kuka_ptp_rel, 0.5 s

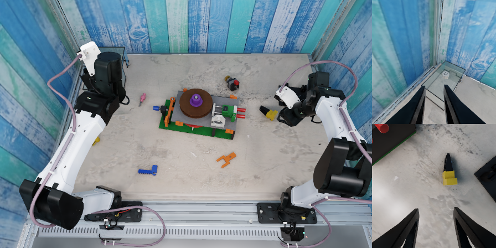R joints -11 86 66 -51 -17 -52, 331 -315 128, 35 24 -91, 67 -74 6, 44. L joints -16 70 72 -25 -49 -19, 365 336 360, 78 56 -26, 59 -81 4, 23. Camera -177 29 949, 49 2 -87, 2 -100 -2

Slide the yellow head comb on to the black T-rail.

R: PTP_REL {A1 -2.92, A2 10.21, A3 2.73, A4 4.45, A5 -5.31, A6 -3.43}
R: GRIP(44.3)
L: GRIP(22.0)
